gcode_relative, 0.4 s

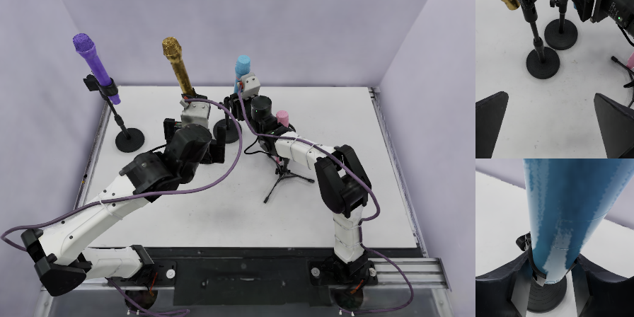R 521 17 201, 88 45 -12, 45 -89 0, 41. L 279 110 314, 89 -12 -43, -13 -99 1, 92. Camera -162 14 960, 51 0 -86, 0 -100 0

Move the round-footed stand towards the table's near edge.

T1 G91 G1 X4.0 Y-5.8 Z34.9 A0.0 B0.1 C0.2 S0.0
T2 G91 G1 X-1.3 Y-1.8 Z-6.3 A-0.3 B-1.6 C-2.4 S85.2
